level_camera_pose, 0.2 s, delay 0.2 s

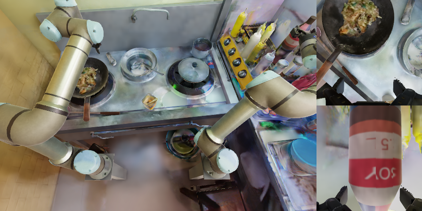R 867 619 841, 33 10 94, -94 0 33, 88. L -374 674 662, 0 100 0, 67 0 74, 88. Camera 1016, 0 89 46, 100 0 0
R717655460533510594406500533088 L406668416500600500567500574088

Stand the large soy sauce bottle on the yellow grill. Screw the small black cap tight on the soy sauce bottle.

R716654460533510594406500533088
